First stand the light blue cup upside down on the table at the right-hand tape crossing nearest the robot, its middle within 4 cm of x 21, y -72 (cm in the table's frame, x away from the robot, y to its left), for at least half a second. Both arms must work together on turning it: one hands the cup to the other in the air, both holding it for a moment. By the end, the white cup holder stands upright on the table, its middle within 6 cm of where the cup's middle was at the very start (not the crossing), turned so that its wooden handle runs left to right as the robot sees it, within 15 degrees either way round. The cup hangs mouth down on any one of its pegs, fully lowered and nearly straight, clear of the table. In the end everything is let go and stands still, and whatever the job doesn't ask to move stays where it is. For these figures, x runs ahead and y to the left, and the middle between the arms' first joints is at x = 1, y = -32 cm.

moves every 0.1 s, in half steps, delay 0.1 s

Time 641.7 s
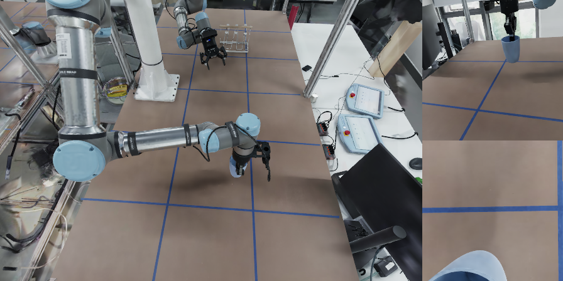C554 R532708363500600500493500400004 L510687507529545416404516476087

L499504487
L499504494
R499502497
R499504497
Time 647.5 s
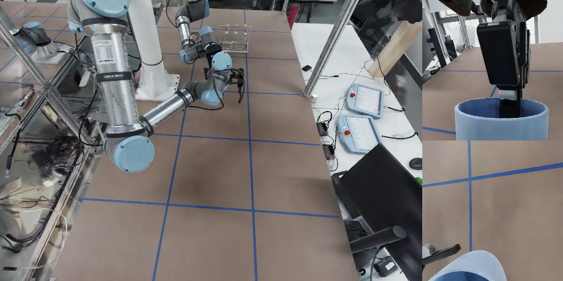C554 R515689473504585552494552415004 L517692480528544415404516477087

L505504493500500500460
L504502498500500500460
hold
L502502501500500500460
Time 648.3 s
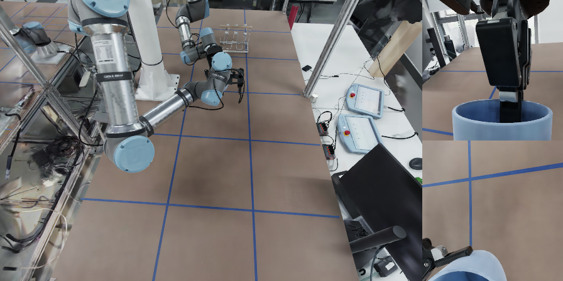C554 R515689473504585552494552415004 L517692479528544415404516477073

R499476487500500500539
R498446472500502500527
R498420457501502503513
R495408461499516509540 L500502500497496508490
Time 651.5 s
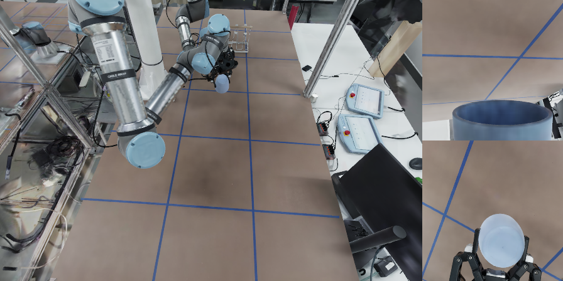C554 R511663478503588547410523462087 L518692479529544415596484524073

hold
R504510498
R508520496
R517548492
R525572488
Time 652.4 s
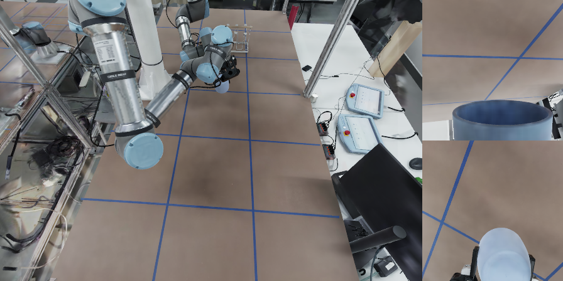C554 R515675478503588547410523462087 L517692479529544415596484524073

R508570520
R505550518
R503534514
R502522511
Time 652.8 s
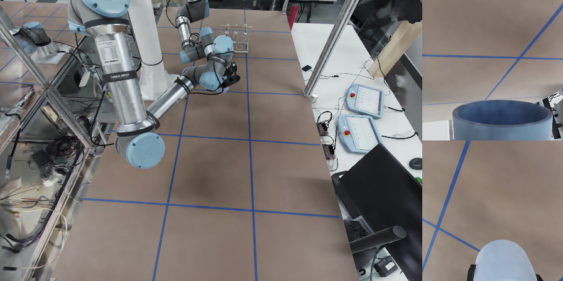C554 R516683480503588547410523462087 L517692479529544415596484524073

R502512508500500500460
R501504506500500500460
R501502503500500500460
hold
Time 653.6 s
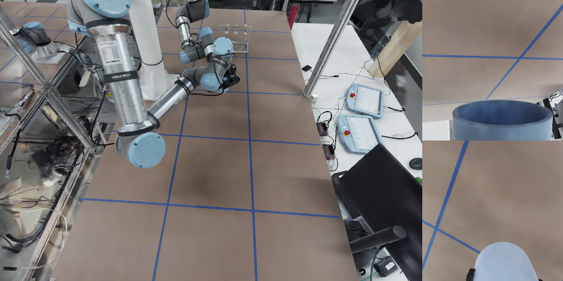C554 R516684480503588546410523462061 L517692479529544415596484524073

L499498502500500500514
L494492515500500500514
L491486528500500500514
L482470562500502500511
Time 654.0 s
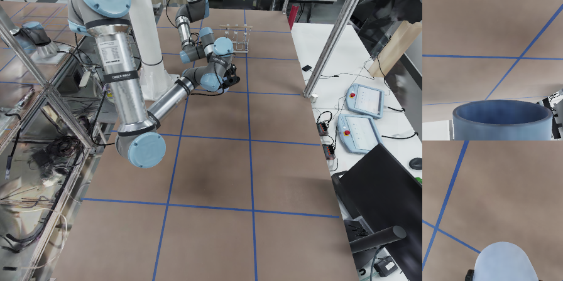C554 R516684481503588546410523462061 L517692480529544415596484524087

L473456593
R490504493497498501490 L479452631508514496500
R479510485496498499490 L487450661514522490500
R452526465488494499490 L507460689526538484500
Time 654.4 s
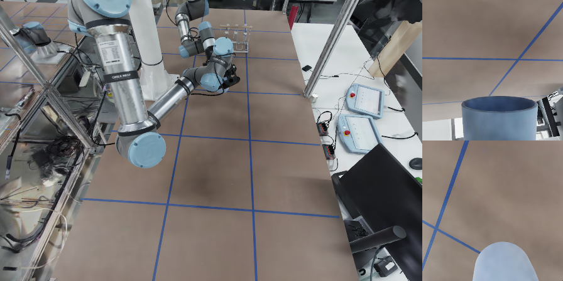C554 R516685480503589546410523462061 L515687492527545415596483521087

R423540445481492499490 L522468706534548479500
R397554427474490499490 L534476717539556475500
R380564413470490499490 L541482724542562473500
R367570404467488499490 L544484726542564473500
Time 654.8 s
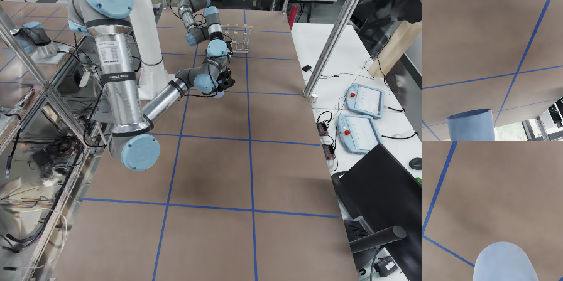C554 R506690474502592539412520457061 L518684517514555418596472498087

R360572400464488500490 L548484728545566473500
R357572398464486500490 L548484728545566473500
R356572395464486500490 L548484731545566473500
R356572395464486500490 L548484731544566474500
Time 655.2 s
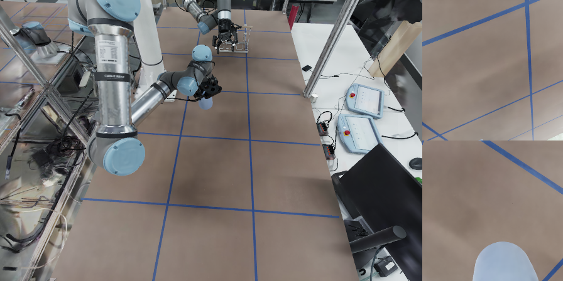C554 R490699462501597525414513451061 L524683544500570428587465466087

R356572395464486500490 L548484731544566474500
R360574397464488500490 L549484730544566474500
R365576400464488500490 L549484730542566473500
R381582412471490500490 L545488729542566473460
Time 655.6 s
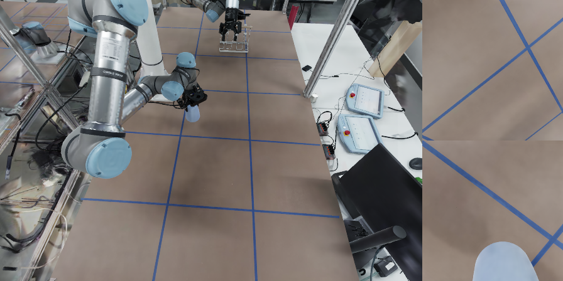C554 R473708449500600510417505445061 L530682572491583445569465437087

R399588421477492499490 L542494730542566473460
R421590439486494500490 L535508729544566474460
R442592451491496499490 L528518732544566474490
R459582465 L522528733544566474466
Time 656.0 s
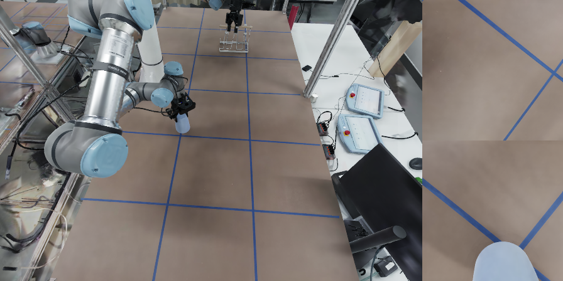C554 R461719441500600501419500442061 L536682600489593464545472415056

R473570476 L520534734544566474481
R484550484 L518538733544566474490
R491532492 L519540731545566473490
R495520494 L518548718540558477500
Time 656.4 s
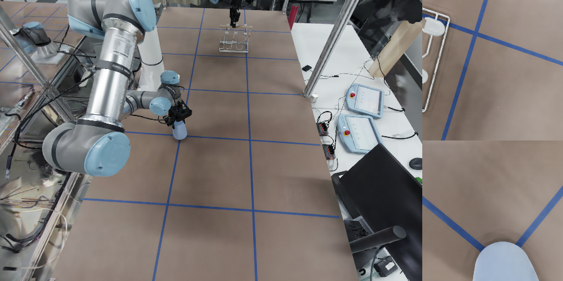C554 R458727438500600500419500441061 L538686628493598484517485403037

R498514496 L519556707535550480500
R499506497500500500527 L518566679523534487500
R498502499500500500527 L519576656516522491500
R500500500500500500527 L516570622508512496500
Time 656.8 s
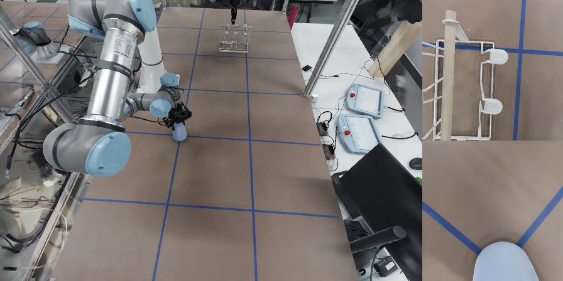C554 R458728438500600500419500441061 L541694652499600498497498400037

R500498500500500500527 L513560591504506498500
R500498500500500500522 L508540559
R500500500500500500507 L505524535
L504512519
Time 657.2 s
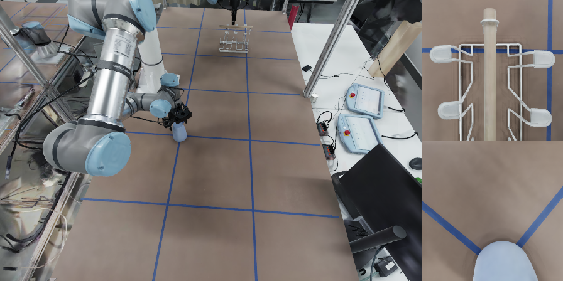C554 R458728438500600500419500441087 L542700662500600500495500400037

R500498500 L502506511
R499498502 L501502506
R499498502
R499498502
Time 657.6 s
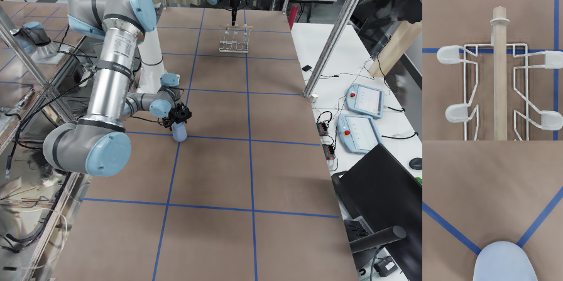C554 R458728438500600500419500441087 L542701664500600500494500400037

R499498502 L499498494
L499498494
L499498494
L499498494
L499498494
L499498494
L499498494
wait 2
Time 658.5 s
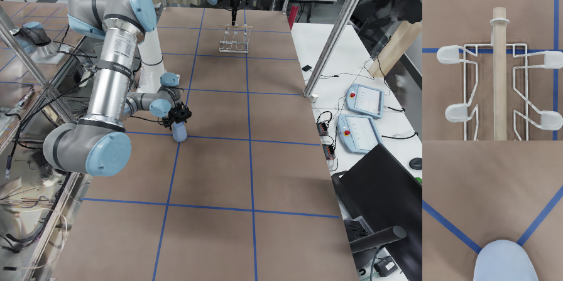C554 R458728438500600500419500441087 L542701663500600500495500400037

hold
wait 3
R499492497 L503504502
R501482498 L508510503
R501452498 L515522503
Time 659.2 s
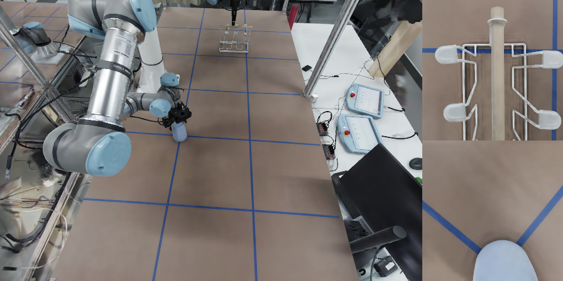C554 R458728438500600500419500441087 L542701663500600500495500400037

R502426501 L524534504
R514400512 L529542503
R526382522 L534546504
R552372545 L528540502
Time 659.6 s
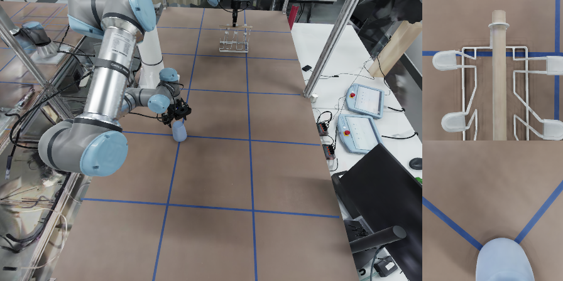C554 R459719438500600500419500441087 L545705663500600500494500400037

R573368564 L521530502
R593368583 L515522503
R606368594 L511516502
R607374595 L508510503500500500463
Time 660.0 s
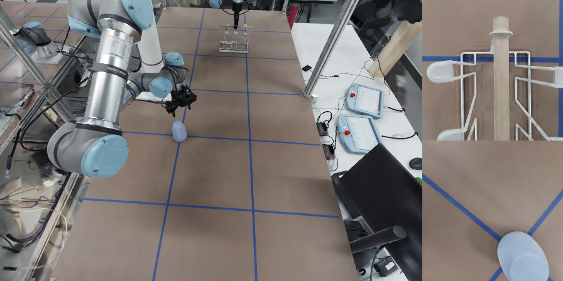C554 R469702448500600499419500441087 L548709663500600500494500400037

R606378594 L506504502500500500463
R586400576 L503502502500500500463
R568420561
R545446540 L502500501500500500478
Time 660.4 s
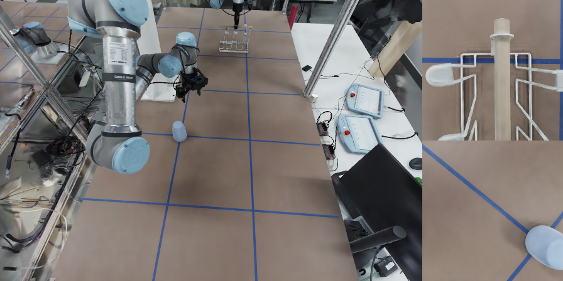C554 R479690456500600499419500441087 L548709663500600500494500400014

R526466525 L502500501502500501485
R514482515 L502500501502500501485
R507492507 L502500501500500500485
R504496505
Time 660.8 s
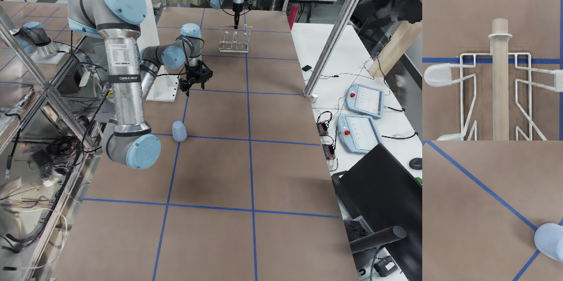C554 R482686459500600500419500441087 L548709663500600500494500400014

R503498502
hold
hold
hold
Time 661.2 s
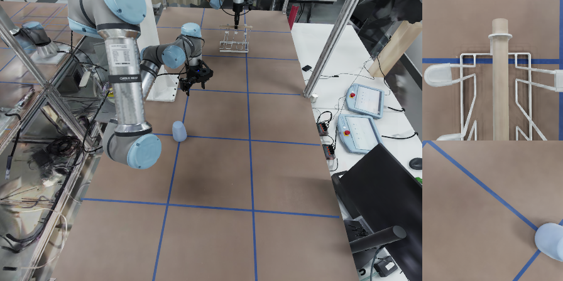C554 R483686459500600500419500441087 L548709663500600500494500400014

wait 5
L500494500
L500488500
L497470486502502501490
L496452471500506500490
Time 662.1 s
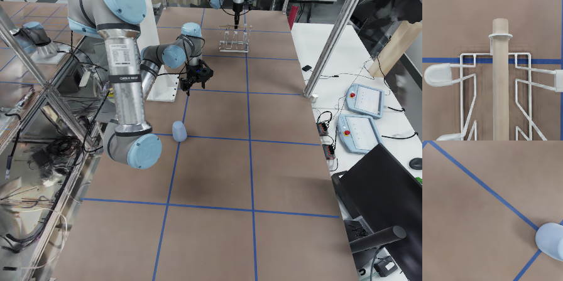C554 R483686459500600500419500441087 L548708664500600500495500400014

L491434436500514500490
L487420406500520500490
L481422371500528500490
L478428344500532500490
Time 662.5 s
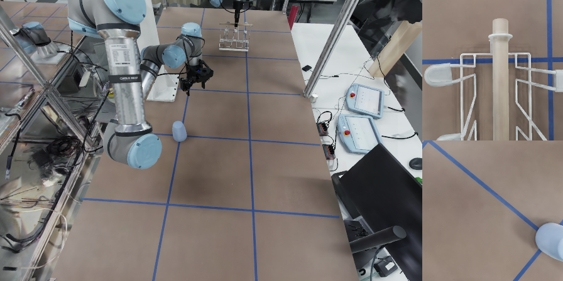C554 R483686459500600500419500441087 L547699654500600500488500401014

L473446319498536499490
L470462303498538499490
L467476293498538499490
L467486286500538500490
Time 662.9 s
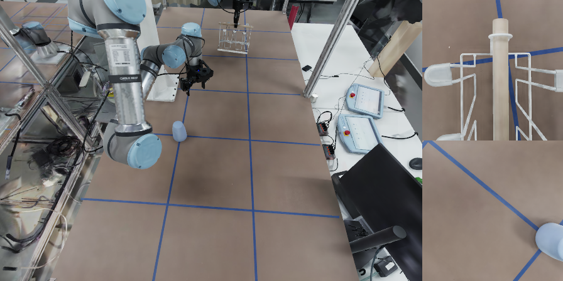C554 R483686459500600500419500441087 L544695635500600500475500403014

L465492282500540500490
L464494279500540500490
L464496279500540500490
L464498279500538500490
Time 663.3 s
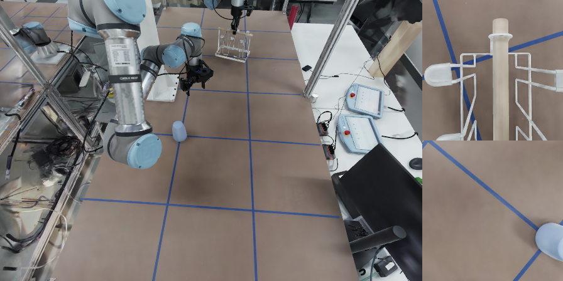C554 R483686459500600500419500441087 L541694609500600500460500409014

L464500279500538500490
L464500279498538499490
L463500281498538499490
L463498281498540499490
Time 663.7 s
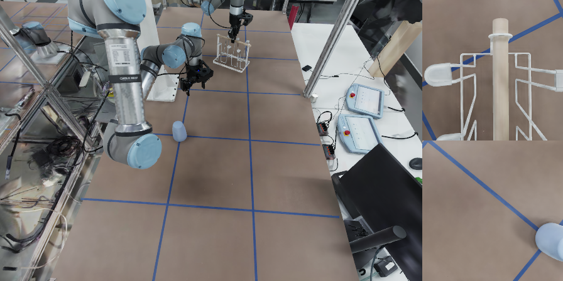C554 R483686459500600500419500441087 L537694583500600500446500416014

L465500282500540500490
L463502284500540500490
L465512292500540500490
L465522302499538502490
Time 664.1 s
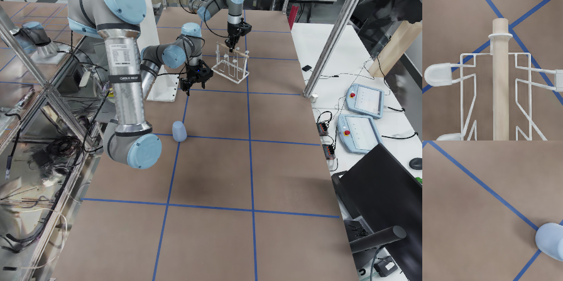C554 R483686459500600500419500441087 L533694558500600501433501426014

L470538327499536502490
L474550347499534502490
L479558382500528500490
L482562410500522500490
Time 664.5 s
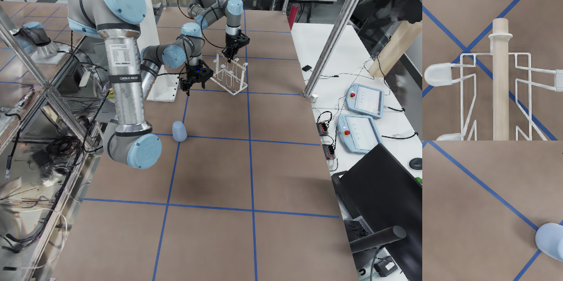C554 R483686459500600500419500441087 L530699538500600501423500436014

L487556441498514499490
L492550463498508499490
L493536478
L495524487
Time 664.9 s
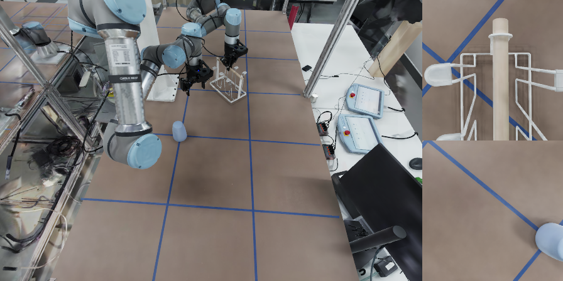C554 R483686459500600500419500441087 L529706532500600501420501441014

L494514491
L495510494
L496506495499502502523
L497502498499502502523
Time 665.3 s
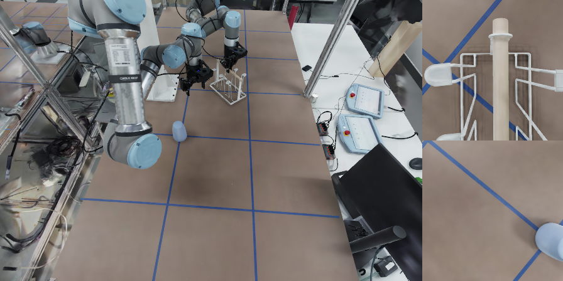C554 R483686459500600500419500441087 L529708531501600500419501441014

L497500498499502502523
L497500498500500500523
L498500499500500500514
hold
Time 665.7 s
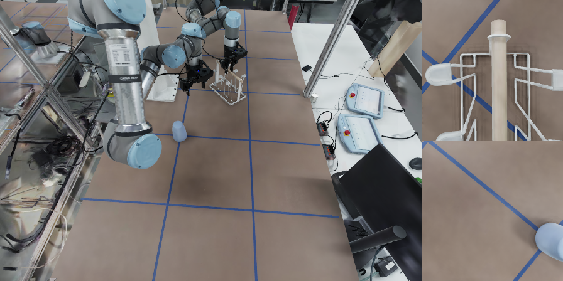C554 R483686459500600500419500441087 L529708531500600500419500441037

hold
L498488499
L497474498
R507500514500500500460 L498444506
R515502527500500500460 L501414513
R537504566500500500460 L506406552
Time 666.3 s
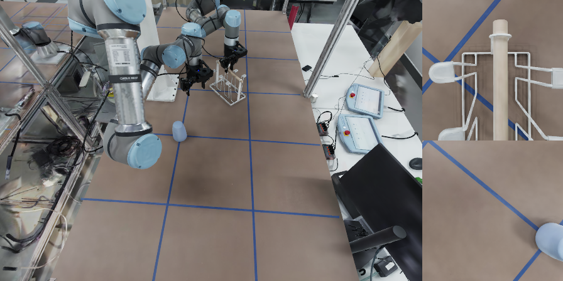C554 R484686461500600500419500441080 L529703532500600500419500441037

R556508599 L510406589
R576510634500500500465 L513420637
R589510657500500500479 L517436674
R596510672500500500491 L517446698
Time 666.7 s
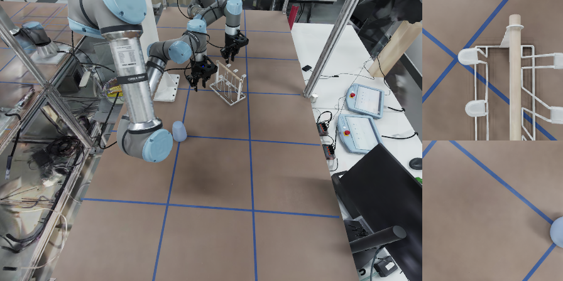C554 R490687472500600500419500441046 L530694543500600500419500441037

R600510680500500500491 L518452711
R602510684 L518454718
R601510685 L519456721
R603510686 L519456721
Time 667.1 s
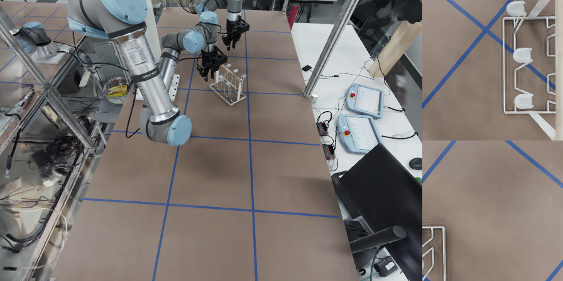C554 R502689494500600500419500441037 L533688569500600500419500441037

R601510685 L519456721
R599522679 L518458715
R594532671 L518458708
R583550651 L514466672
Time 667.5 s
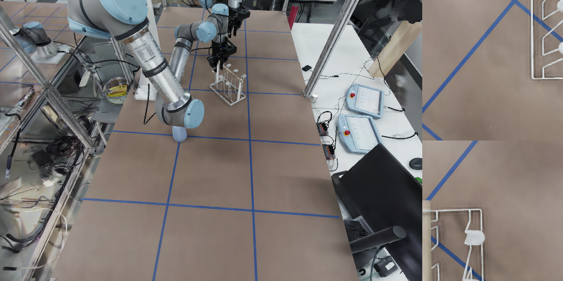C554 R515691516500600500419500441037 L536683595500600500419500441037

R575564636 L510472635
R559562605 L505480588
R546554582 L503488553
R529538554 L501492527
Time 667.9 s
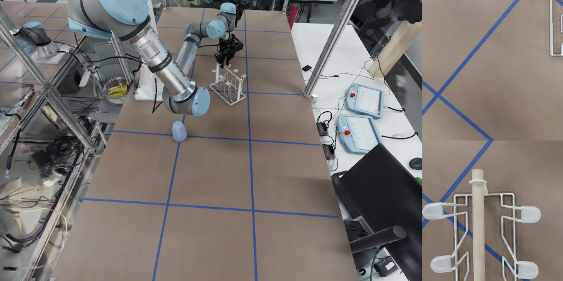C554 R523698531500600500419500441037 L537680611500600500419500441037

R516522533 L499496512
R509512518 L499498504
R503506509
R501502506
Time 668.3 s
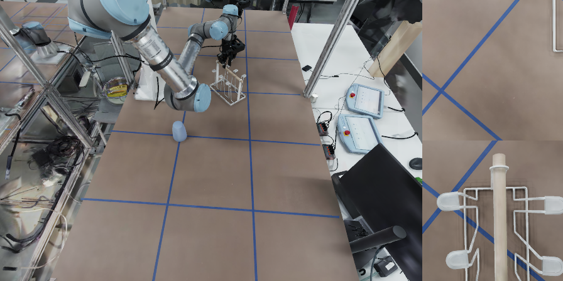C554 R525701534500600500419500441037 L537680613500600500419500441037

R501500503
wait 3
R503506499
R506514495
R513530487
R519546479500498500500
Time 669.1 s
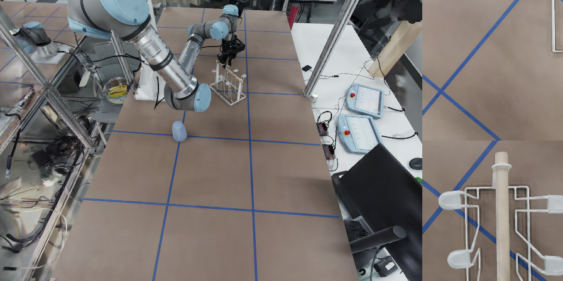C554 R526702535500600500419500441037 L537680612500600500419500441037

R519546476
R516542477
R512532482
R508524484
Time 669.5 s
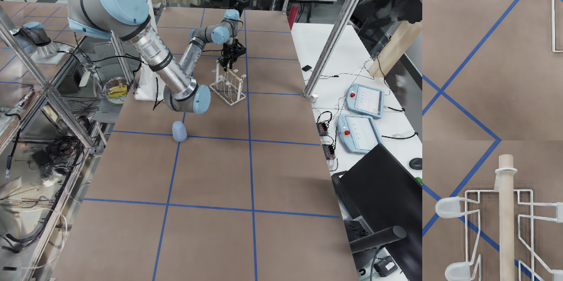C554 R527707533500600500420500440037 L537680612500600500419500441037

R506514487499500502462
R504508491499500502462
R503504492499500502462
R502502494
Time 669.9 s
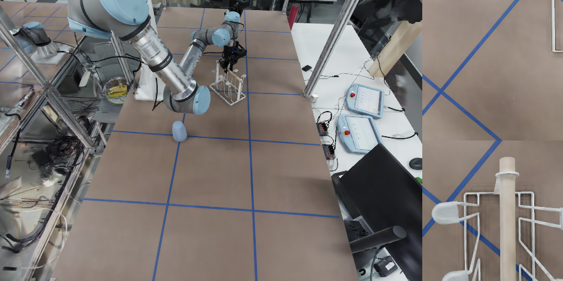C554 R528708532500600500420500440024 L537680612500600500419500441037

R502502494500500500475
R502502494500500500486
R501502496500500500486
R502502497500500500486
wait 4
R499494497
R499488497
R500470483
R501450470500504500490
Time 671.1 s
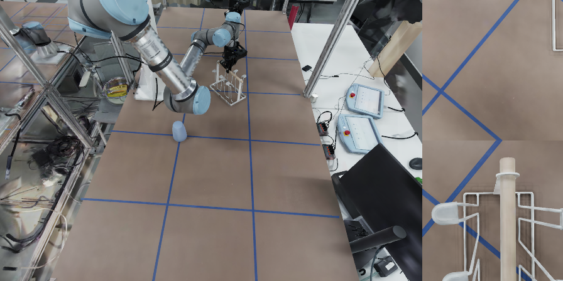C554 R528707531500600500420499440014 L537680612500600500419500441037

R502432436500508500490
R503420407500514500490
R502422369501518498490
R503430342501522498490
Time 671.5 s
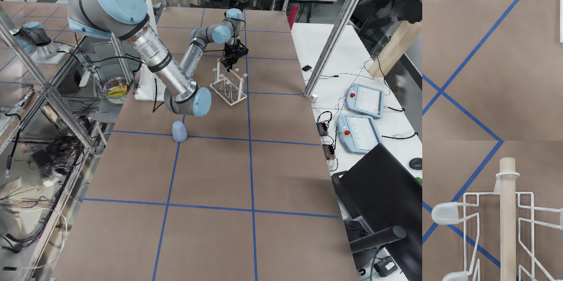C554 R529700523500600500418499443014 L537680613500600500419500441037

R503448318501524498490
R503464301500526500490
R502478291500526500490
R504486285500526500490
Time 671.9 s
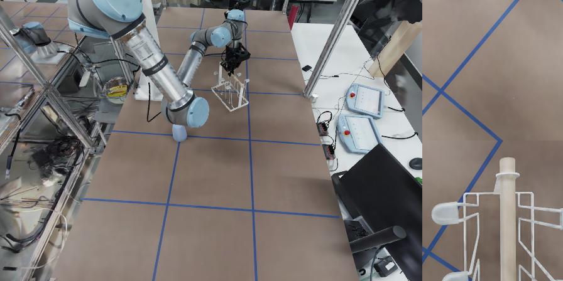C554 R529694500500600500412500452014 L537680613500600500419500441037

R503490282500526500490
R503492282501526498490
R503494282501526498490
R502496281501526498490
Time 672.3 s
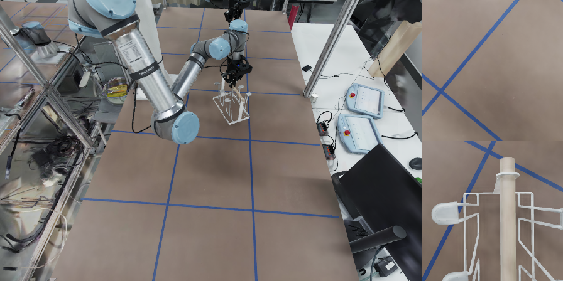C554 R530693474500600499408500462014 L537680612500600500419500441037

R502496281500524500490
R503496279500524500490
R505496280500524500490
R505496280500524500490
